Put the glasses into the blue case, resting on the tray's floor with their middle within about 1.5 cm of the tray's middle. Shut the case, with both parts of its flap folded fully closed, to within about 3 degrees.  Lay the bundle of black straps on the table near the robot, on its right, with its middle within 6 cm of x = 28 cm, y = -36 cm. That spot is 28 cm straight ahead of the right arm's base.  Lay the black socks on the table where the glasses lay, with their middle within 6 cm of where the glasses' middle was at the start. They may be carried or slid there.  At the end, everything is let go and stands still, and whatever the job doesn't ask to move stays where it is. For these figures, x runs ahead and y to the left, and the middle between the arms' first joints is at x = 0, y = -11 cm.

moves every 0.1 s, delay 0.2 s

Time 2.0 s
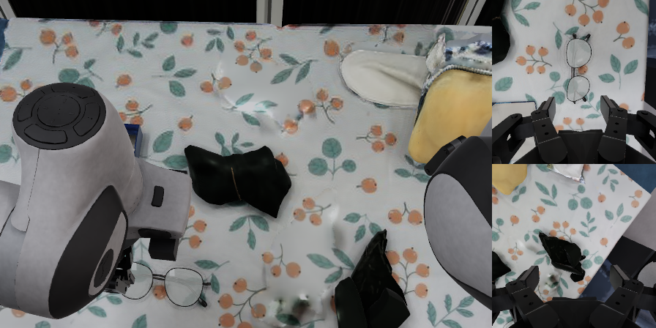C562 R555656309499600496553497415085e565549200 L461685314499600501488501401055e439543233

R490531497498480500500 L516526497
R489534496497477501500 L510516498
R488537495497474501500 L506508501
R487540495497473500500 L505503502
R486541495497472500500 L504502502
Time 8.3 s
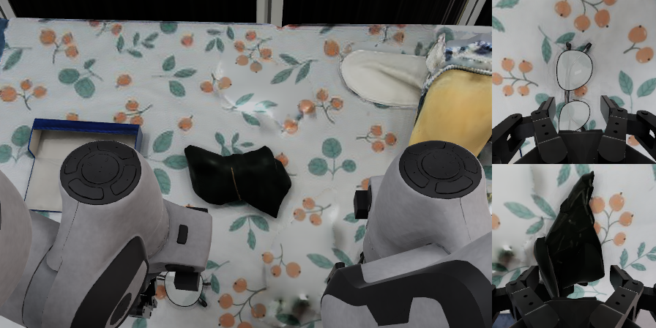C562 R541703303503600491600497498085e556545249 L465703312500600501489501401055e443546256

R496520502 L506518506
R496517502 L507516506
R496515501 L507515505
R496513500 L508513506
R496512500 L508512506
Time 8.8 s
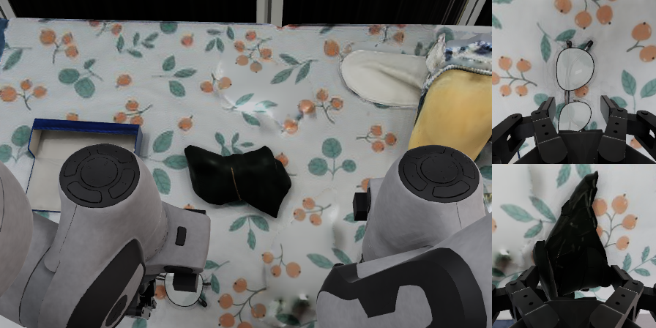C562 R541705304502600491600498498085e554546252 L465705312500600501489501401055e443547259

R496511500 L508511506
R497511500 L508511505
R498508499 L507511504
R500506499 L505510501
R501503499 L503507499
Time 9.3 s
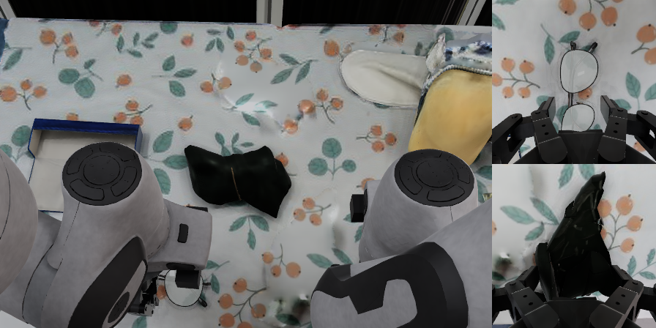C562 R540708304502600491600498498085e552547255 L466706314500600501490501401055e443548261

L501503499
hold
R501498499 L499497500
R501498499 L499496500
R501498499 L499496500
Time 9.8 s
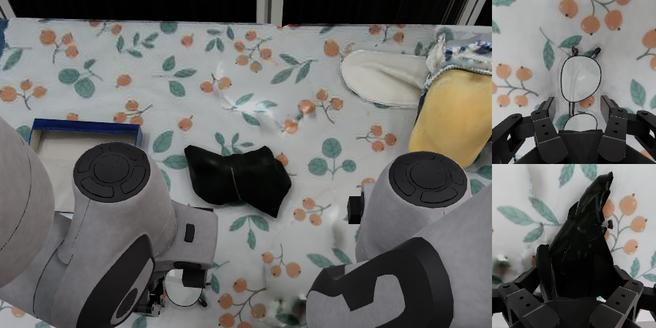C562 R540709304502600491600497497085e551548257 L467709314501600499490499401055e444550266

R501498499 L499496499
R501498499 L499496499
R501498499 L499496499
R501498499 L499496499
R501498499 L499496499
R501498499 L499497498
R501498499 L498498497
R501498499 L498499496
R501498499 L499500496
R501498499 L499500498
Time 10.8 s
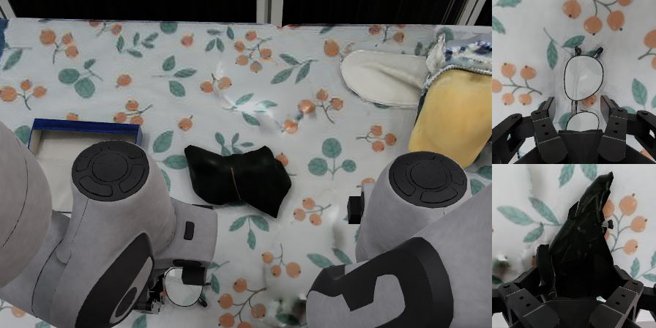C562 R540709304502600491600497497085e551548257 L467708314501600500490500401055e444549265

R501498499
R501498499
R501498499
R501498499
hold
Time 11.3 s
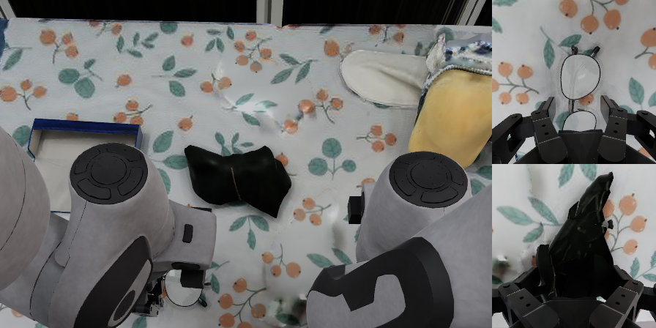C562 R540709304502600491600497497085e551548257 L467708314501600500490500401055e444549264

hold
hold
hold
hold
hold
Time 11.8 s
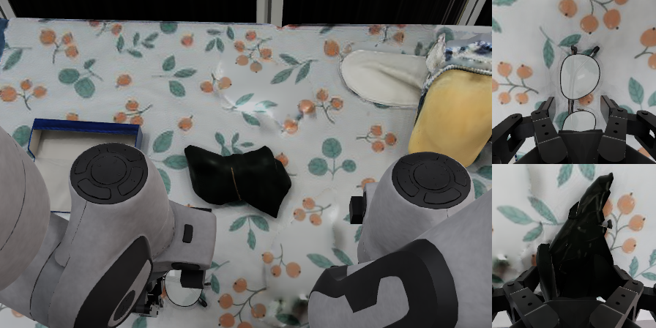C562 R540709304502600491600498497085e551548256 L467708313501600500490500401055e444549264

hold
hold
hold
hold
hold
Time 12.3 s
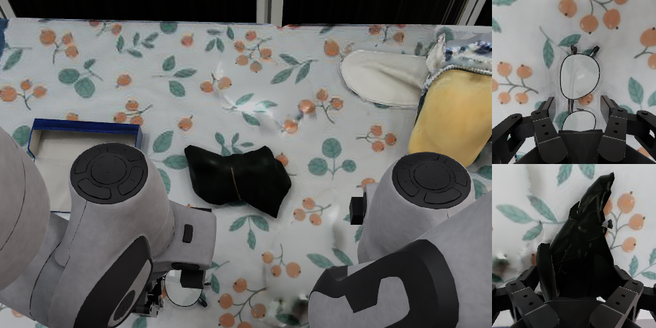C562 R540709304502600491600498497085e551548256 L467708314500600500490500401055e444549264

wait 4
R499500501501499500460 L500501500500500500467
R499500501501499500460 L501501500500500500467
R499500501501499500460 L501502500500500500467
R500501500501500500460 L501501500500500500481
R501500499500500500460
R501500497500500499460
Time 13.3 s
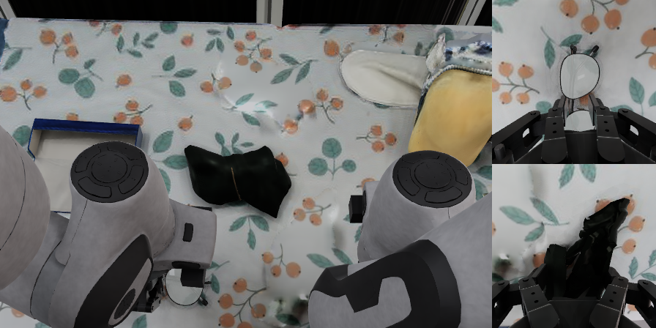C562 R540708305502600492600498498058e552548256 L467708314500600500490500401024e444549264

R501499496499500499460 L500487500
R501497496499500499460 L499473501
R501481496499501499460 L490463513500499500500
R500465496 L478457526502498500500
R502454498 L468466535502497500500
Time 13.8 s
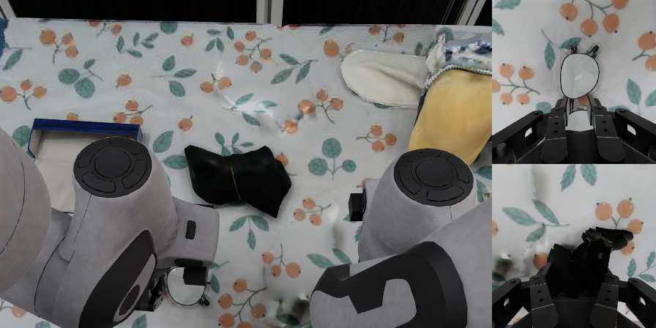C562 R540707305502600492600498500049e553547253 L467706314500600498491498400022e444548262

R502448500502503501490 L464480538502497499500
R504447500503503502490 L464493538500497499500
R504460498503504502490 L473502528
R507472496502508501490 L475507529498498499500
R510482494500512499490 L475510532
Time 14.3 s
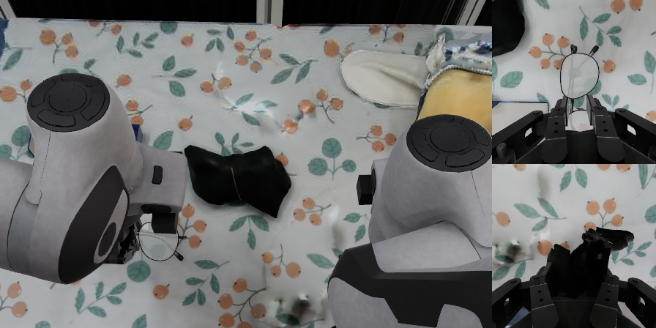C562 R542693305503599489600497501049e561544239 L457694326499600501495501400022e440545253

R514487494499515498490 L472512537498498499500
R511491496499513498490 L476513532
R512493497499514498490 L473513533
R514495497499516498490 L472513535499499500500
R517495497499518498490 L468512539
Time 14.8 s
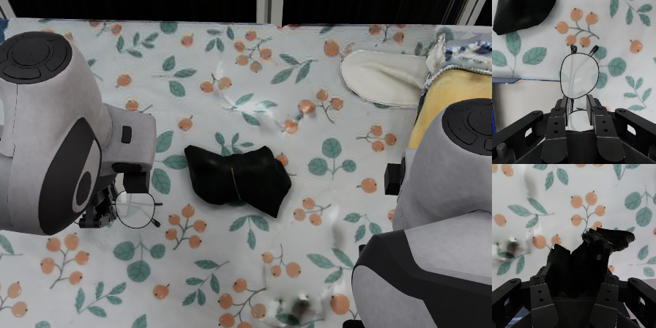C562 R546687303502599488599497489049e565543229 L449694337500600501499501400022e438547259

R514495498499514498490 L473512532
R519496497499517498490 L472512533498500500500
R522497497498520498490 L472512533498499500500
R520498497498518498490 L475512529
R521502497498521497490 L481512521
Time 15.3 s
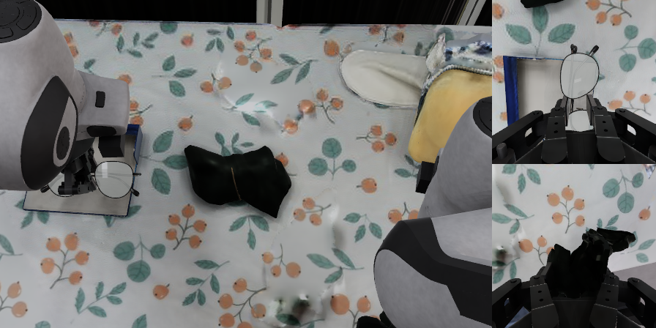C562 R552687301501599484596494472049e566543227 L441694348500600501503501400022e436550266

R520505498498522497490 L488512512
R514505499498518497490 L493511506
R510511499498512498490 L494510503
R506514500499507498490 L495508502
R504517501499505498490 L495505502
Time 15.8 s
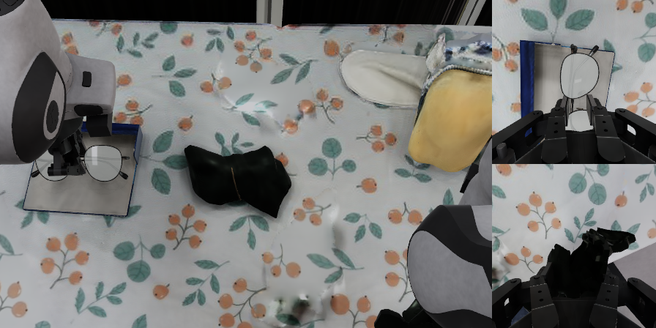C562 R560688299498598481587492452049e566543227 L437695354500600500504500400022e435552271

R503518503500504498490 L496503502
R503519504500504498490 L498500502
R503518505500503498490
R503518505500503498490
R502517505501503499490
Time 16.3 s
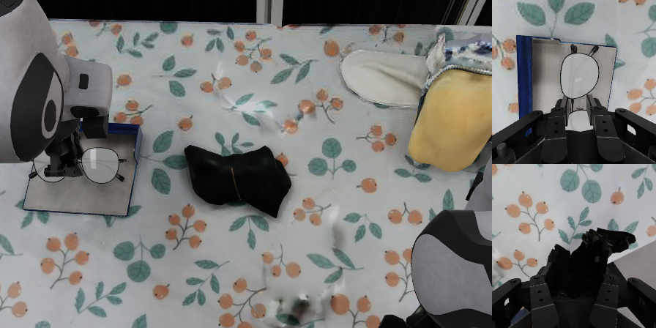C562 R562691298498598479586491450049e566543230 L435697355500600499503499400022e434553274

R502513506501503499490
R501510506
R500508506
R499506506
R499506506
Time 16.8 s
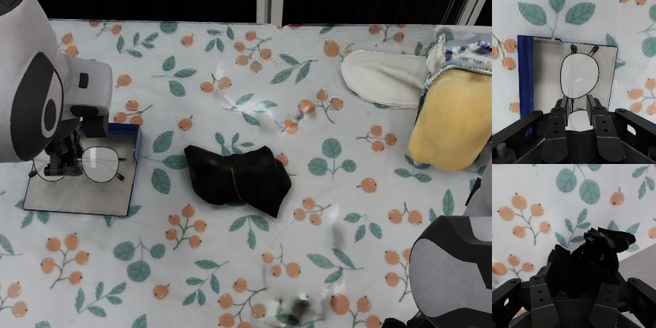C562 R562694297499598479586490450049e565543235 L435697355500600499503499400022e434553274

R499506505
R499505503
R498503503
R497501503 L501499498
R497499503 L501499498
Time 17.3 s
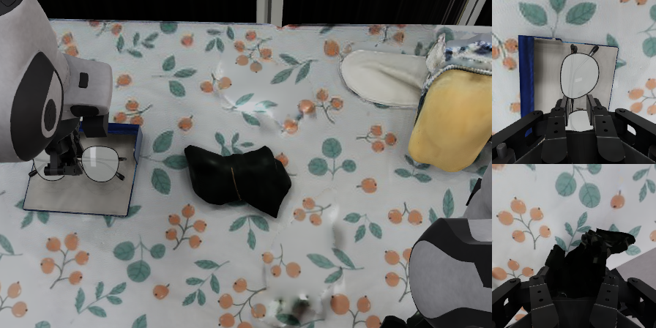C562 R563696298499598480585490448049e565543237 L435697355500600500503500400022e434553274

R497498503 L501499498
R497498501 L501499498
R498499500 L501500498
L501499498
L501499498
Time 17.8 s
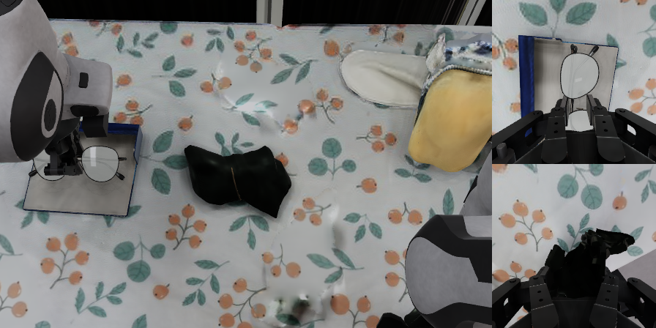C562 R562696299499598480585490448049e564544238 L435697355500600500503500400022e434553274

hold
hold
hold
hold
hold
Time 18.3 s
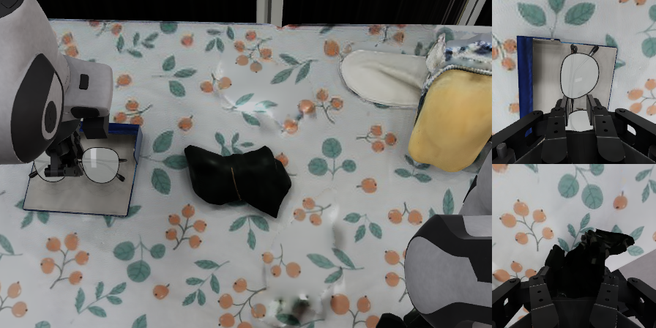C562 R562696299499598480585490448049e564544238 L435697355500600500503500400022e434553273

hold
hold
hold
hold
hold
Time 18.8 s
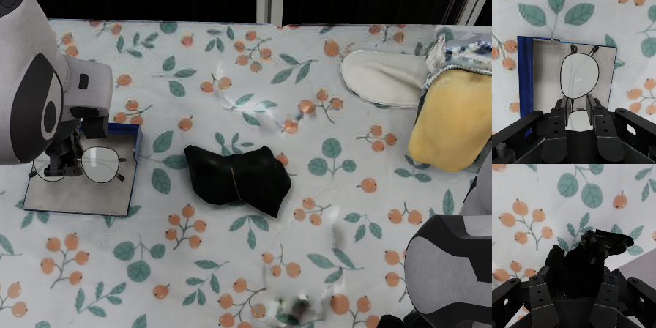C562 R562696299499598480585490448048e564544238 L435697355500600500502500400022e434553273

hold
hold
hold
hold
hold
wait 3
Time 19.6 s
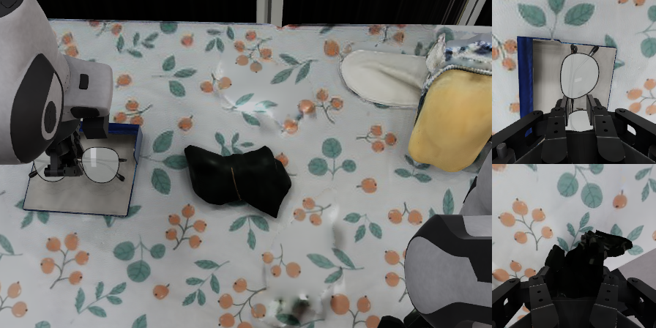C562 R562696299499598480585490448048e564544238 L436697355500600500502500400022e434553273

hold
hold
hold
hold
hold
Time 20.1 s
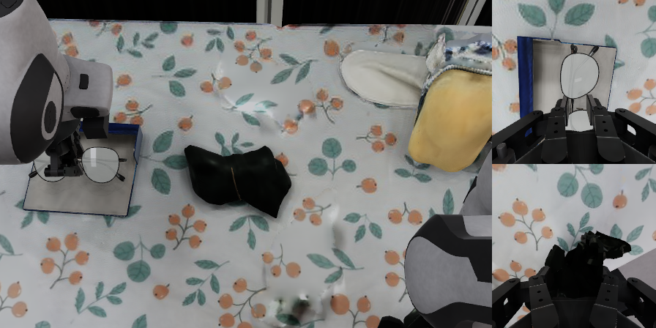C562 R562696299499598480585490448048e564544238 L436697355500600500503500400022e434553273

hold
hold
hold
hold
hold
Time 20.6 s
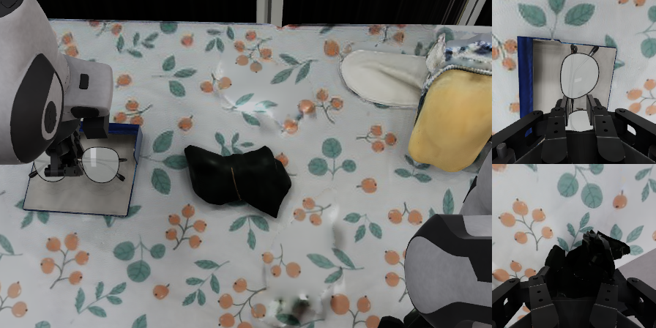C562 R562696299499598480585490448048e564544238 L436697355500600500503500400022e434553273

hold
hold
hold
hold
R504506507503500500490 L499510506
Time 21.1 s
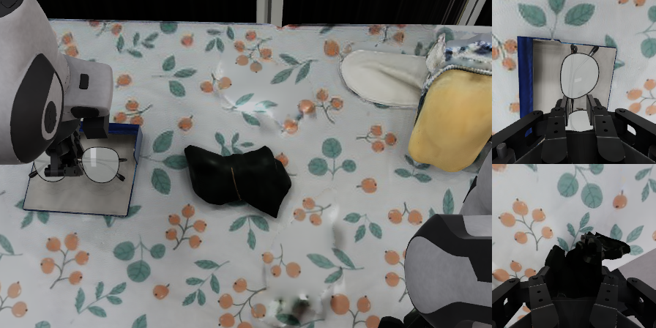C562 R562696299499598480585490448048e564544238 L436697355500600500503500400022e434553273

R508511513506500500490 L498517511
R510514516507500500490 L497521513
R511519513506499500490 L497524516
R511523509505499500490 L497524516
R510524506504499500490 L497521516
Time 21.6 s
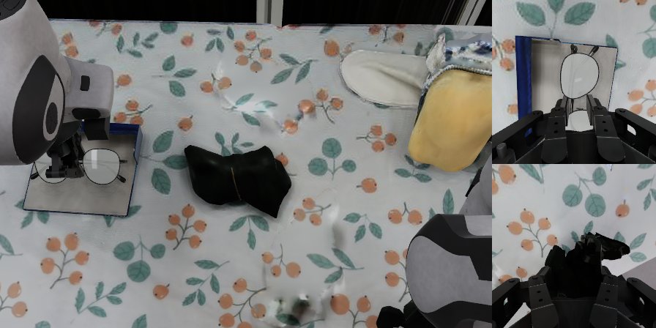C562 R563696303499599485584493447048e564544239 L436699355500600499503499400022e434554275

R509523504 L497517514
R508521501 L498514513
R507520500 L498512512
R505519501 L498512511
R505519501 L498512511
